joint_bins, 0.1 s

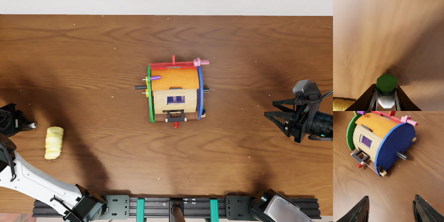R joints -32 75 62 -74 -58 -72, 255 -244 232, 49 69 -53, 72 -67 -20, 41. L joints 50 128 94 -68 13 -53, 263 523 24, 6 -27 -96, 96 27 -2, 16. Camera 63 34 786, 32 0 -95, 1 -100 0

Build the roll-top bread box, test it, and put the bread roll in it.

128 128 128 128 128 128 116 128 127 130 127 129 128 0
